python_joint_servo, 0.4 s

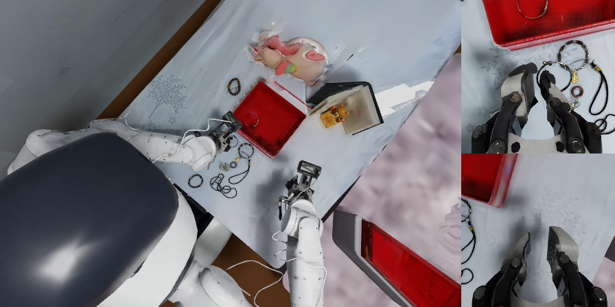R joints -77 -12 63 -122 -20 19 41, 408 -291 152, 58 21 -79, 34 -94 0, 22. L joints 66 -75 -33 -111 85 49 -79, 366 15 105, 55 -10 -83, -17 -98 0, 4. Camera 226 -116 1102, 10 8 -99, 64 -77 0
right.servo_j([-1.346, -0.213, 1.094, -2.133, -0.349, 0.329, 0.709])
right.gripper.move(0.022)
left.servo_j([1.145, -1.317, -0.572, -1.940, 1.489, 0.862, -1.382])
left.gripper.move(0.004)

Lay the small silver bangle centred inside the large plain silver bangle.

left.servo_j([1.092, -1.406, -0.633, -1.802, 1.537, 0.792, -1.353])
left.gripper.move(0.000)
